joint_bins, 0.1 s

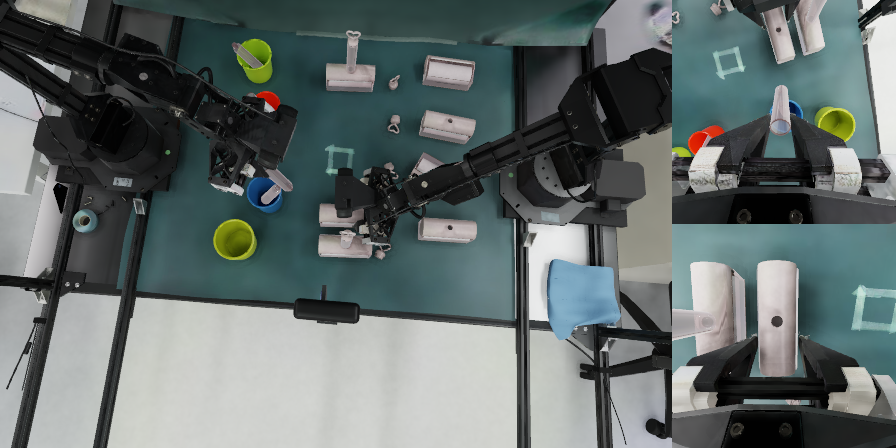R joints 20 12 29 -18 26 31, -116 -50 46, -2 43 -90, 100 5 0, 45. L joints -14 -16 22 0 62 -1, -88 123 228, -10 -36 -93, -97 24 1, 20. Camera -315 -9 901, 20 1 -98, 8 -100 1

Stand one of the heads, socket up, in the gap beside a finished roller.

128 128 128 128 129 128 22 128 128 128 128 128 128 0
